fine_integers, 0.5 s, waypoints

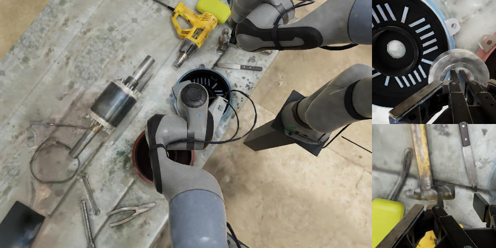R 399 -403 151, 0 0 -100, -23 97 0, 47. L 370 -46 124, 2 1 -100, -21 98 0, 9. Camera 279 108 1130, 9 -13 -99, -82 -57 0
39917,-40329,15096,3630,-31167,15,4659,36976,-4586,12393,-3268,31039,81,869

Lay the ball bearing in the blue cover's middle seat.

39918,-40328,15096,3632,-31177,16,4604,37967,-13459,10977,-3604,31231,59,4857
